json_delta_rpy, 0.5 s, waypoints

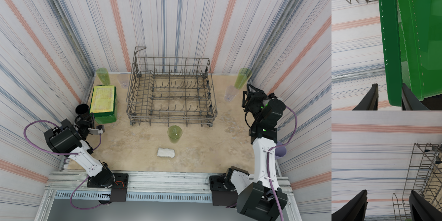R 348 -346 335, 99 14 -8, -7 -4 -100, 45. L 321 434 117, 98 -17 -7, -5 14 -99, 24. Camera -165 10 952, 54 1 -84, 2 -100 0

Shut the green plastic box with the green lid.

{"right": {"position": {"x": 0.1, "y": -0.1, "z": 0.2}, "rotation": {"roll": -0.1, "pitch": 0.0, "yaw": 0.2}, "grip": 0.50}, "left": {"position": {"x": -26.2, "y": 17.3, "z": -0.6}, "rotation": {"roll": 0.5, "pitch": -0.4, "yaw": 0.4}, "grip": 0.29}}
